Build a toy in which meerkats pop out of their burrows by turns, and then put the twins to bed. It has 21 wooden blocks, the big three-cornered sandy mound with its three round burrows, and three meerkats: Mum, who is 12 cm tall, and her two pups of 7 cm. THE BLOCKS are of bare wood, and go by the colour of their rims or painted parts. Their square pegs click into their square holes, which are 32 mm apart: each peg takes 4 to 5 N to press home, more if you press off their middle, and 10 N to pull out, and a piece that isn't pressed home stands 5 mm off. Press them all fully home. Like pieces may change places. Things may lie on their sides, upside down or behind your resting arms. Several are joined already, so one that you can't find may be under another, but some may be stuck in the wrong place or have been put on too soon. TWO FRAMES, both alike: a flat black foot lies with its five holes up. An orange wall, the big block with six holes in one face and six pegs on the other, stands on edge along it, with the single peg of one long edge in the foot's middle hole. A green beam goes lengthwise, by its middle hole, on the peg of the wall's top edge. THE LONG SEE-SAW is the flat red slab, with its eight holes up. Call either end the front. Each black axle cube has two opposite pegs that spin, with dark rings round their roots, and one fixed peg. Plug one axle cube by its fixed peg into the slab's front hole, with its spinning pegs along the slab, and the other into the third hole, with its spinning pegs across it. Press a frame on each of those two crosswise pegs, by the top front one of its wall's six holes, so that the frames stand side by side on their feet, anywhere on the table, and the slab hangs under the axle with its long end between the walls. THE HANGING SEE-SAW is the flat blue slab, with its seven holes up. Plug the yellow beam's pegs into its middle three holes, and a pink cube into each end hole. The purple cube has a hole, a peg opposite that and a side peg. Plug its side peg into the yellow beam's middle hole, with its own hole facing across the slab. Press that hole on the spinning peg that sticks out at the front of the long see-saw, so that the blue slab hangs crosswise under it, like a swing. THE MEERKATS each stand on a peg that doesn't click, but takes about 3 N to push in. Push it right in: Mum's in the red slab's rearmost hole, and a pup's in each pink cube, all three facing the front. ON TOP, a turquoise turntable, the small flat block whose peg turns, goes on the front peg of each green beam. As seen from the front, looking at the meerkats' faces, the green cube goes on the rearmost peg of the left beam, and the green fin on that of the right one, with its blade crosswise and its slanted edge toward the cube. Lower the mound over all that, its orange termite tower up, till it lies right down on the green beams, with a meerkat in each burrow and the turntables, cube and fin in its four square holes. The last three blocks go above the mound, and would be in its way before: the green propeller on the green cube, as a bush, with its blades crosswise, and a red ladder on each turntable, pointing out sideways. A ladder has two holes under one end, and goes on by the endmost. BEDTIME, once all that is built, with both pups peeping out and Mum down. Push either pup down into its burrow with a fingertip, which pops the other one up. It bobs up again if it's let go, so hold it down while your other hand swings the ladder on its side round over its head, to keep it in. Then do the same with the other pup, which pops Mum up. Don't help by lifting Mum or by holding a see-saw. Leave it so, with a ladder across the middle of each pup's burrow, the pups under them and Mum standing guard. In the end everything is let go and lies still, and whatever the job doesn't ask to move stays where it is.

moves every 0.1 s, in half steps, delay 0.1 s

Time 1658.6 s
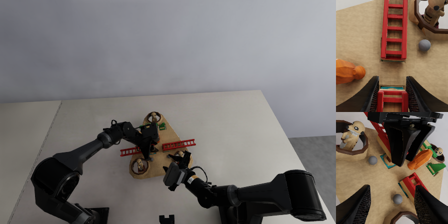C553 R499682323440544567543448574050 L484688344550586510520500402031

R502504501 L501502498499500504490
R502504501 L501502498497498508490
R502504501 L498502499497498510490
R502504501 L496500502497498510490
R502504501 L497498500499500509490
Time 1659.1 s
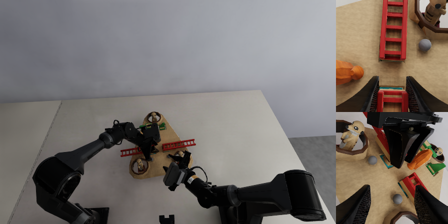C553 R499682323440544567543447573050 L484689344547588510521500402031

R502504501 L497496500
R502504501 L498496499
R502504501 L498496499
L498496499
